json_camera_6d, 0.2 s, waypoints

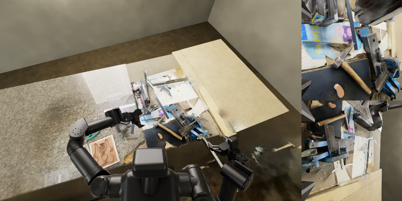R 431 259 897, -31 -39 87, 92 -34 17, 107. L -56 168 1152, 74 20 65, 18 86 -47, 107. Camera 1181, -1 -48 -88
{"right": {"position": [0.431, 0.259, 0.897], "rotation": [-0.228, -0.857, -0.462, 0.924, -0.340, 0.174], "gripper": 0.107}, "left": {"position": [-0.056, 0.168, 1.152], "rotation": [0.650, -0.468, -0.598, 0.185, 0.862, -0.473], "gripper": 0.107}}

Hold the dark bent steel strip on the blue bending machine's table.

{"right": {"position": [0.439, 0.278, 0.910], "rotation": [-0.255, -0.861, -0.439, 0.914, -0.363, 0.182], "gripper": 0.099}, "left": {"position": [-0.052, 0.167, 1.160], "rotation": [0.640, -0.472, -0.606, 0.186, 0.860, -0.475], "gripper": 0.066}}
